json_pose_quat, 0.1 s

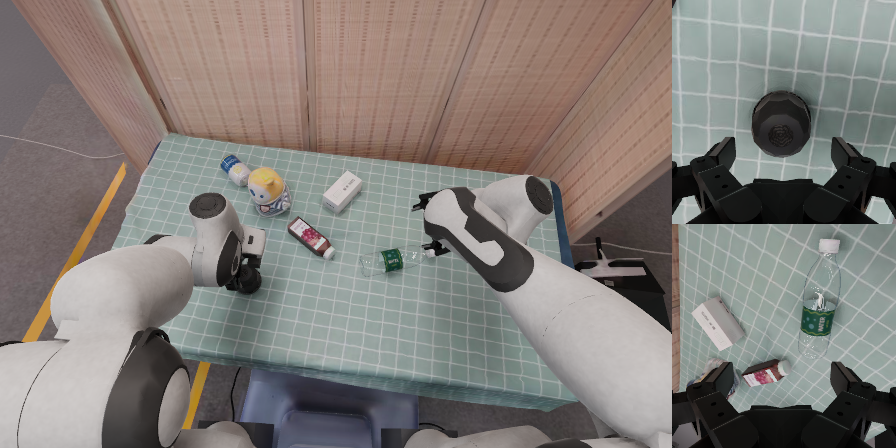R 500 -206 250, 27 38 -88, -87 -29 -39, 85. L 429 251 106, 0 1 -100, -100 3 0, 85. Camera 63 7 1041, 48 -1 -88, 3 -100 2
{"right": {"position": [0.500, -0.206, 0.250], "rotation": [0.241, -0.802, 0.547, -0.006], "gripper": 0.085}, "left": {"position": [0.429, 0.251, 0.106], "rotation": [0.001, -0.697, 0.717, 0.003], "gripper": 0.085}}

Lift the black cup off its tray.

{"right": {"position": [0.505, -0.205, 0.249], "rotation": [0.246, -0.801, 0.545, -0.006]}, "left": {"position": [0.431, 0.250, 0.100], "rotation": [0.002, -0.697, 0.717, 0.002]}}
